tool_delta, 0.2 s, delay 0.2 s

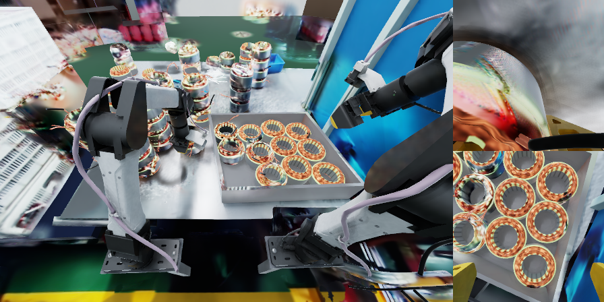R 337 283 359, -22 88 42, 90 1 44, 94. L -169 533 456, -1 100 -2, -26 -2 -97, 25. Camera 567, 1 77 64, 100 -1 0

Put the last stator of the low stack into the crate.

R500500500500500500501 L500503434499500501475
